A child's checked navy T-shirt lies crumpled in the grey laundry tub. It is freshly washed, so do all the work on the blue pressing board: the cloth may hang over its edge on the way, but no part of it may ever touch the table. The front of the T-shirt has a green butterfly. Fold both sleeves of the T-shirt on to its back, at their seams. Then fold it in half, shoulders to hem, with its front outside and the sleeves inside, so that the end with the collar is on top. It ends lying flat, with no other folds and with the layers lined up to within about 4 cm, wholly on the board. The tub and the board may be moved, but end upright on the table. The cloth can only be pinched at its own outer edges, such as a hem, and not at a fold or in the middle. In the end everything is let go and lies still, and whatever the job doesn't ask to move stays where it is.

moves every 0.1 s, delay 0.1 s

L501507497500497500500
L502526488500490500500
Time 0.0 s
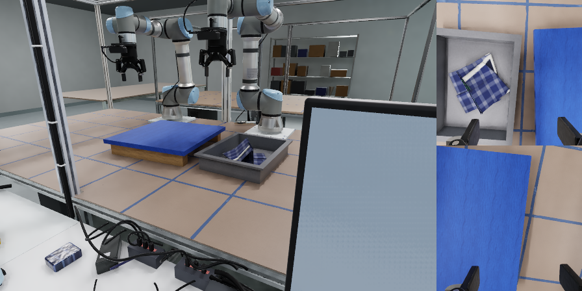C519 R395527566500600503405499530088 L499518511499600498409500542088

L506555477501480500500
L512587466501468500500
L519614462501458500500
L517596470501465500500
L522608474501460500500
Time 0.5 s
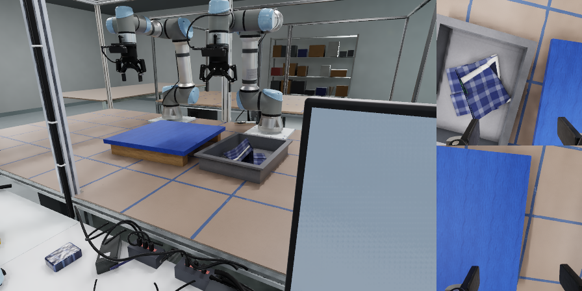C519 R395527566500600503405499530088 L501536504499600499402500520088

L527612481501458500500
L530616487501456500500
L531609493501458500500
L526587498501466500500
L518558501501477500500
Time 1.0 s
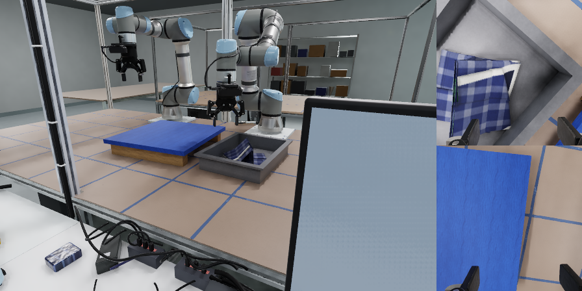C519 R395527566500600503405499530088 L508569498500600500403500478088

L511534502500486500500
L506518501500493500500
L503509501500497500500
L502504500
L501502500
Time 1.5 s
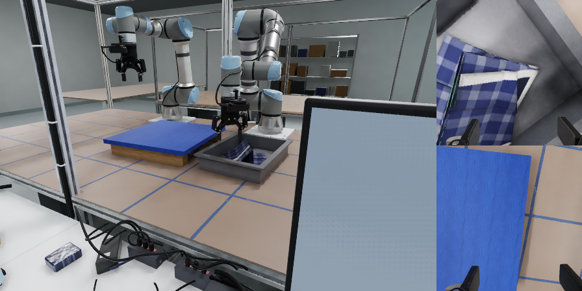C519 R395527566500600503405499530088 L512580499500600500407500463088

hold
hold
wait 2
R501498502495494498500 L500500499500500499492
R502497505490488496500 L500501499500500499492
R503495507486482494500 L499502498499500498484
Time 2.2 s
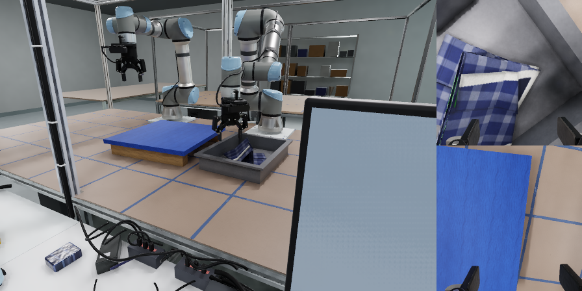C519 R396527566501600503404500529088 L512581499500600500407500462088

R504493509482478493500 L499502498499500498485
R504493510481476492500 L499503498499500497484
R505493510480476492500 L499503497499500497485
R505492510479475492495 L499503497499500497483
R505492510479475491495 L499503497499500497484
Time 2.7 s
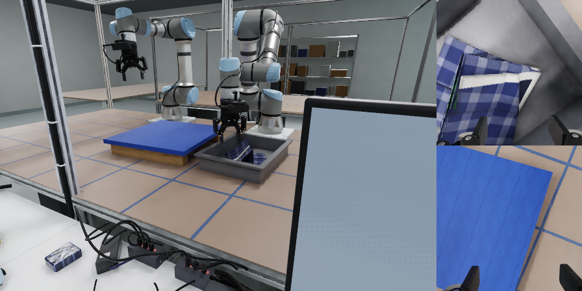C519 R397525569510599487401510506088 L512582498503600500407502462069

R505492510479475491494 L499503497499500497483
R505492510479475491490 L499503498499500497484
R505492510479475492500 L499503498499500497484
R505492510479475492500 L499503498499500497485
R505492511479475492500 L499503498499500497484
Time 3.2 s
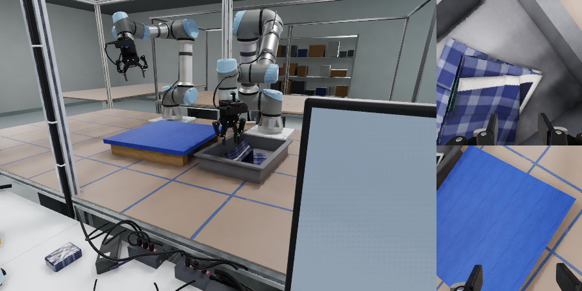C519 R398523572524592471404518478081 L512583498506600499408505462049

R505492511479475492500 L499503497499500497484
R505492511479475491500 L498504497499500497483
R505491511479475491500 L498504497499500497485
R505491511479476491500 L498509496498500495491
R504491511480477492500 L499512495498499494493
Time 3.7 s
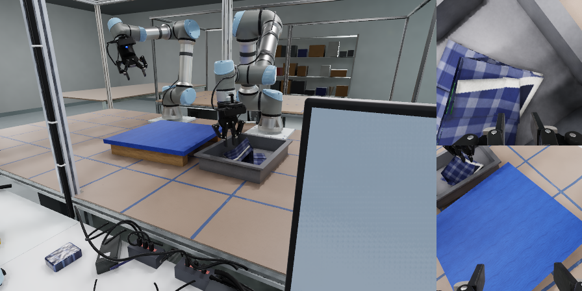C519 R400521575542582461416519450078 L512584497509600498408508462029

R503493509484481494500 L499512496498499494500
R503494508485483494500 L499513496498499493500
R503494507487484495500 L499513496498500493500
R503495507487485495500 L499513496498500493500
R502495505490488496500 L499511496498500494500
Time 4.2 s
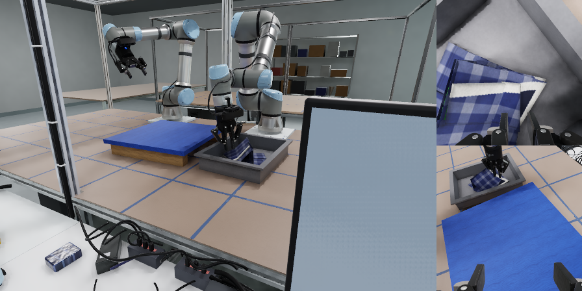C519 R401519578556572458429514431078 L512588496516599497409513461025

R502496505490489496500 L499511497498500495500
R501496504491490496500 L499510497498500496500
R501496504492490496500 L500510497498500496500
R501496504492491497500 L500510498499500497500
R501496504493491497500 L500509498499500497500
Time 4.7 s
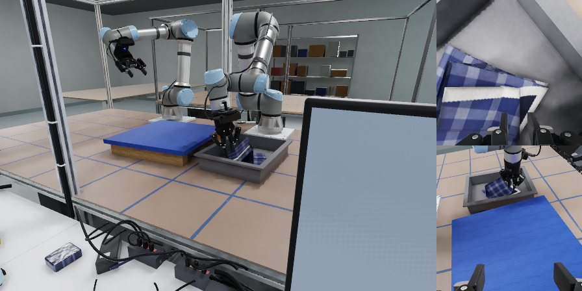C519 R402518580564565458439509421078 L512591495521598495410517461025

R501497503494493497500 L500507498
R501498503495494498500 L500506498
R500498502495495498500 L500506499
R500498502496495498500 L500506499
R500498502496496498500 L500506499
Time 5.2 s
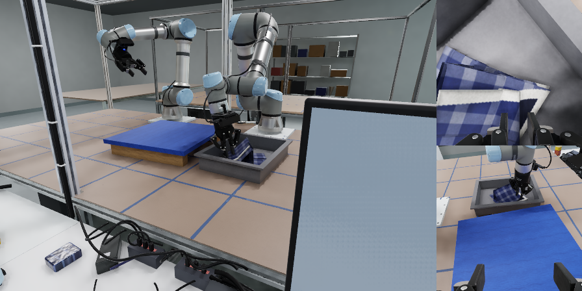C519 R402518581568560459445506417078 L512594495523597494410519461025

R500498501496496499500 L500506500
R500498501497497499500 L501505500
R500498501497497499500 L501505500
R500499501497497499500 L501504500
R500499501497497499500 L501504500
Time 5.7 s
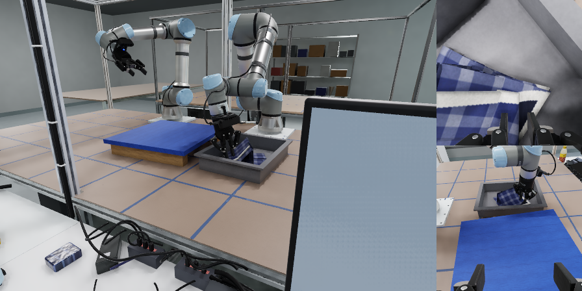C519 R403517581571558460449503414078 L512595494523597494410519460025

R500499501497497499500 L501504500
R500499501498497499500 L501504500
R500499501498497499500 L501504500
R500498501498497499500 L501504500
R500498501498497499500 L501504500
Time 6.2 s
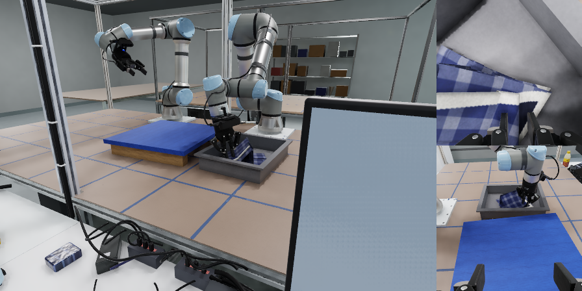C519 R403517582573556461451502413078 L512597494523597494410519460025

R500498501497497499500 L501505500
R500499501498498499500 L501504500
L501503500500500500474
L501502500500500500474
L501501500500500500474
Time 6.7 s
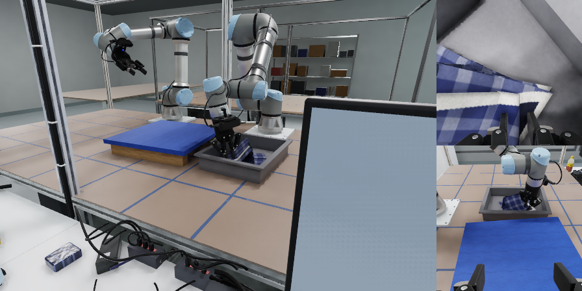C519 R403516582574555462454500411078 L513598494523597494410519460025

hold
L501500500500500500487
L500500500500500500488
L500500500500500500488
hold
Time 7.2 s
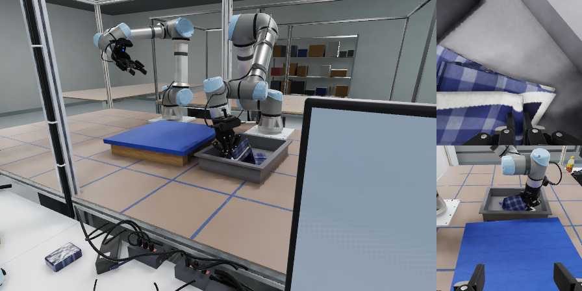C519 R403516582575554461454500411078 L513598494523597494410519460012

hold
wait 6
L500492500
L500485500
L501471501
L502457501
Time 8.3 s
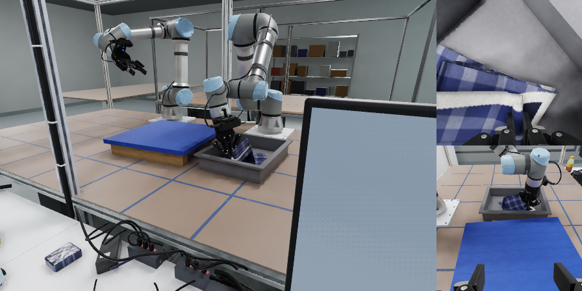C519 R403516582574554461454500411078 L513597495523597495410519460011

L507440504500500503490
L512427508501500507490
L517417511502500510490
L521411514503499512490
L517430511502499510490
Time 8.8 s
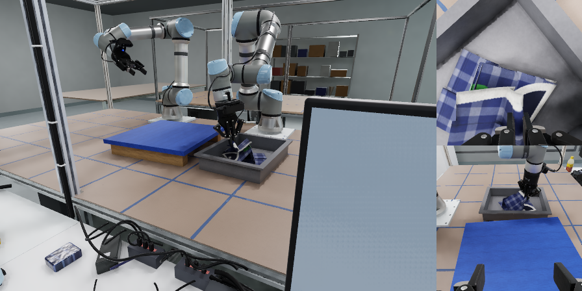C519 R403516582575554461454500411078 L515580496519598496409516461012

L518429513502499511490
L519427513502499511490
L520420515503499512490
L521413516503500513490
L516431513502500510490
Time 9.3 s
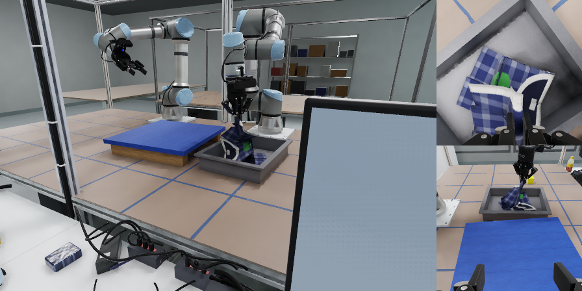C519 R403516582575554461454500411078 L521558500508600499409506460012

L514428514501500507490
L512425515500499504490
L511417516
L510410518
L507429514
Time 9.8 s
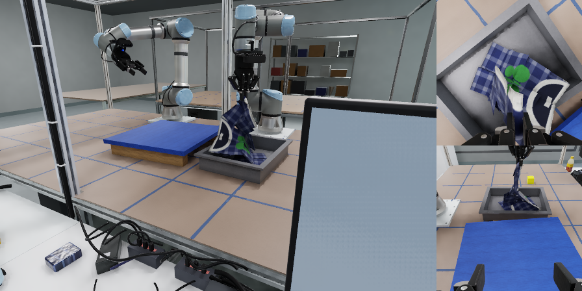C519 R403516582575554461454500411078 L525535504501600500409501460012

L507427515
L507425516500499501490
L507417517
L508410519500498500490
L506429515
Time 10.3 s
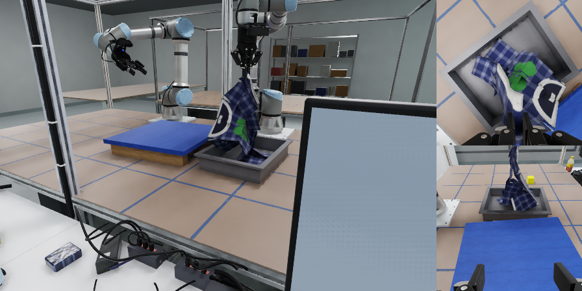C519 R403516582575554461454500411078 L528512509500600501409500459012

L506427516
L507425516
L507417517499498500490
L508411519
L506431515
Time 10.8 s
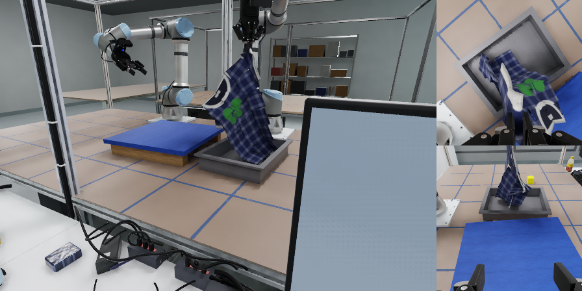C519 R403516582574554461454500411078 L529489513500600500409500458012

L507429515
L507427516
L507419517500498500490
L508412518
L506431515
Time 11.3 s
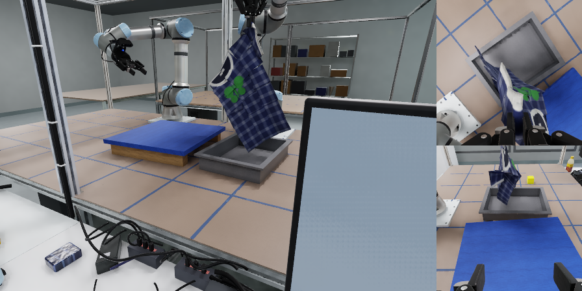C519 R403516582574554461454500411078 L531466518500600500410500456012

L505452511
L503473507
L502487504
L501494502
L500497501
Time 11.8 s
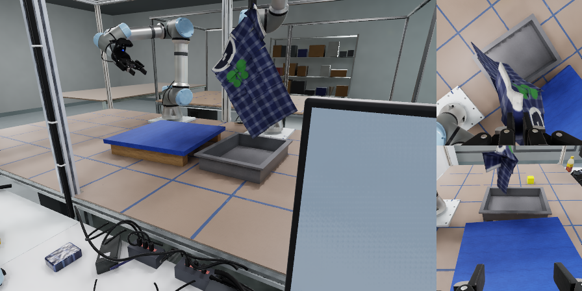C519 R403516582574554461454500411078 L533452521500600500410500456012

hold
hold
hold
hold
hold
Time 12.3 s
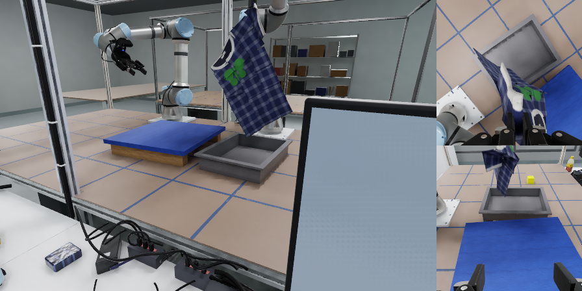C519 R403516582574554461454500411078 L533451521500600500411500455012

hold
hold
hold
hold
hold
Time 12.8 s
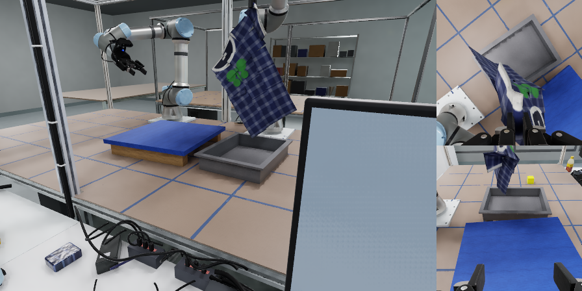C519 R403516582574554461454500411078 L533452521500600500411500455012

hold
hold
hold
hold
hold
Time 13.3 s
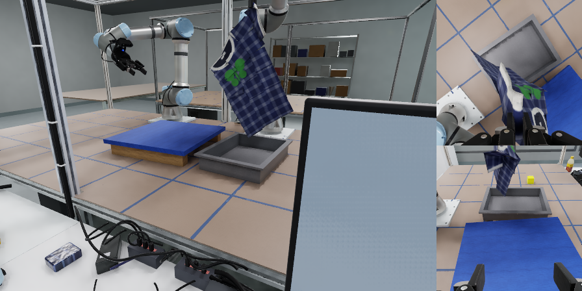C519 R403516582574554461454500411078 L533452521500600500411500455012

hold
hold
hold
hold
hold
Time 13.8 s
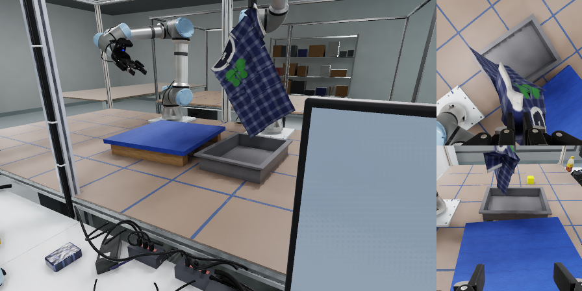C519 R403516582574554461454500411078 L533451521500600500411500455012

hold
hold
hold
hold
hold
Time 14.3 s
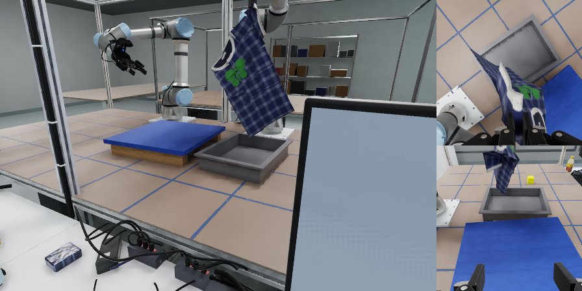C519 R403516582574554461454500411078 L533451521500600500411500455012

hold
hold
hold
hold
hold
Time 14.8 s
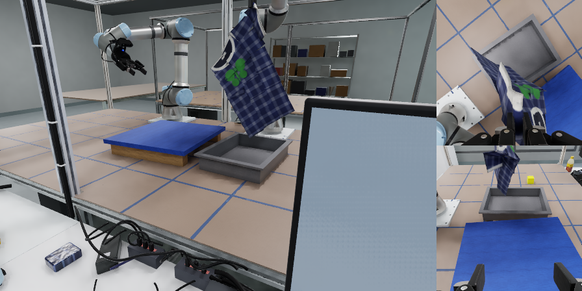C519 R403516582574554461454500411078 L533451521500600500411500455012

hold
hold
hold
hold
hold
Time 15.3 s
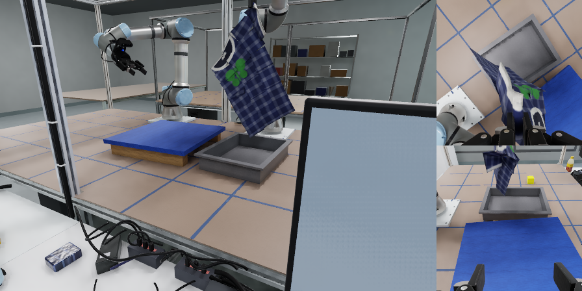C519 R403516582574554461454500411078 L533451521500600500411500455012

hold
hold
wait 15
L498500500
L491500502500497500490
L480500505500494500490
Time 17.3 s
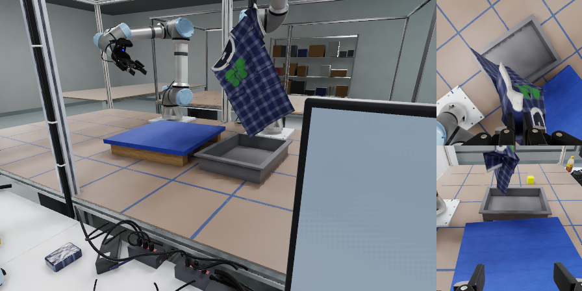C519 R403516582574554461454500411078 L533451521500600500411500455012

L467499508500491500490
L454498513500487500490
L442498518500484500490
L432498524500482500490
L425499530500480500490
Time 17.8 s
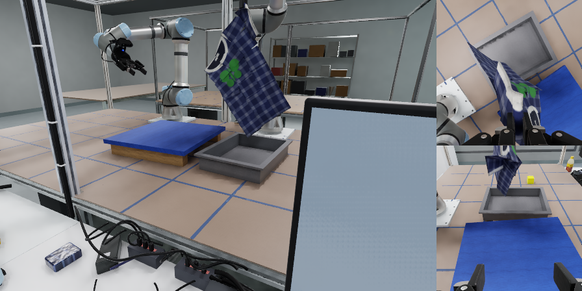C519 R403516582574554461454500411078 L522451524500600500416500446012

L421499536500478500490
L420500542500478500490
L422500546500478500490
L426500548500478500490
L432500547500480500490
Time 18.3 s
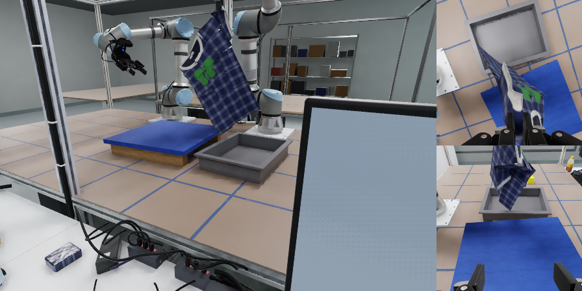C519 R403516582574554461454500411078 L499451534500600500429500429012

L441500544500482500490
L452500538500485500490
L465500530500489500490
L478500520500493500490
L487500512500496500490
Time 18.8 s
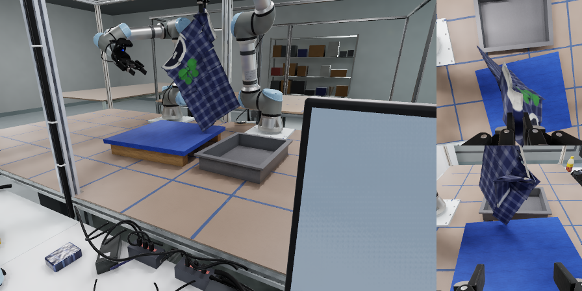C519 R403516582574554461454500411078 L482451546500600500443501418012

L494500507
L497500504
L499500502
hold
hold
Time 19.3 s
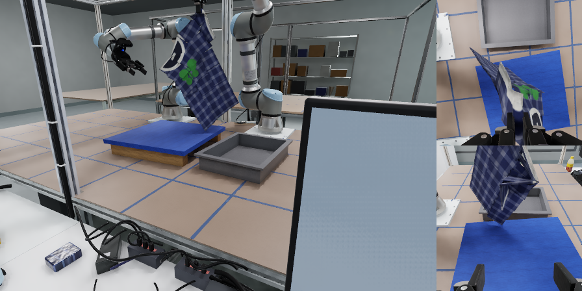C519 R403516582574554461454500411078 L480452548500600501445501417012

hold
hold
hold
hold
hold
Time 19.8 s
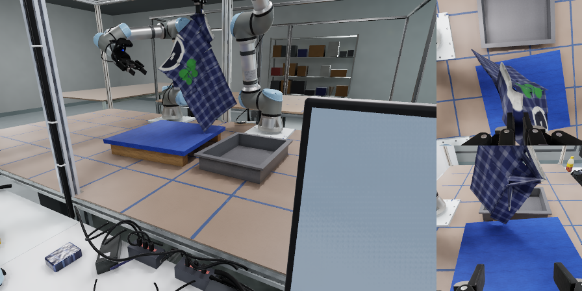C519 R403516582574554461454500411078 L480452548500600501445501416012

hold
hold
hold
hold
hold
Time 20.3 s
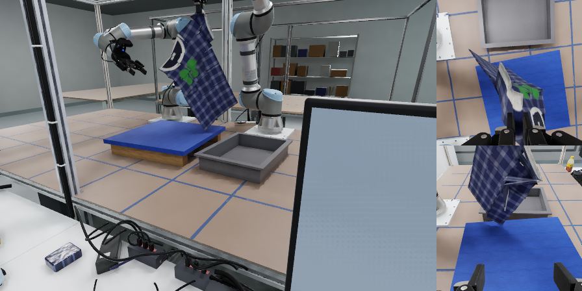C519 R403516582574554461454500411078 L480452549500600500445501417012

hold
hold
hold
hold
hold
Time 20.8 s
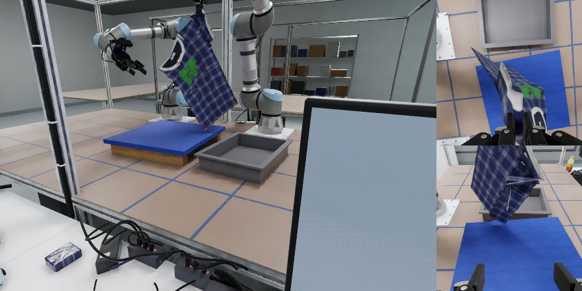C519 R403516582574554461454500411078 L480452548500600500445500417012

hold
hold
hold
hold
hold
